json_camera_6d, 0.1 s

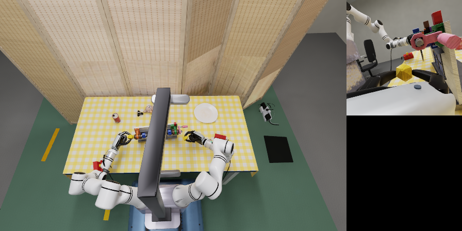R 89 165 1330, -97 15 -20, -25 -62 74, 25, tips -7 76 133, -5 124 139, -14 89 85, -32 88 81, -51 93 79. L -296 153 1287, 95 -28 -11, -19 -85 49, 25, tips 13 73 133, 16 121 140, 20 86 84, 37 87 77, 56 94 73. Camera 1365, 1 -53 -85
{"right": {"position": [0.089, 0.165, 1.330], "rotation": [0.010, -0.771, -0.637, -0.251, -0.619, 0.744], "gripper": 0.025, "thumb": [-0.007, 0.076, 0.133], "index": [-0.005, 0.124, 0.139], "middle": [-0.014, 0.089, 0.085], "ring": [-0.032, 0.088, 0.081], "little": [-0.051, 0.093, 0.079]}, "left": {"position": [-0.296, 0.153, 1.287], "rotation": [0.231, 0.449, 0.863, -0.187, -0.850, 0.493], "gripper": 0.025, "thumb": [0.013, 0.073, 0.133], "index": [0.016, 0.121, 0.140], "middle": [0.020, 0.086, 0.084], "ring": [0.037, 0.087, 0.077], "little": [0.056, 0.094, 0.073]}}

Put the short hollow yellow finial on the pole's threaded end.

{"right": {"position": [0.093, 0.146, 1.326], "rotation": [0.146, -0.799, -0.584, -0.243, -0.601, 0.761], "gripper": 0.000, "thumb": [-0.007, 0.076, 0.133], "index": [-0.005, 0.124, 0.139], "middle": [-0.014, 0.089, 0.085], "ring": [-0.032, 0.088, 0.081], "little": [-0.051, 0.093, 0.079]}, "left": {"position": [-0.296, 0.153, 1.287], "rotation": [0.231, 0.449, 0.863, -0.188, -0.850, 0.492], "gripper": 0.000, "thumb": [0.013, 0.072, 0.133], "index": [0.016, 0.121, 0.140], "middle": [0.020, 0.086, 0.084], "ring": [0.037, 0.087, 0.077], "little": [0.056, 0.094, 0.073]}}
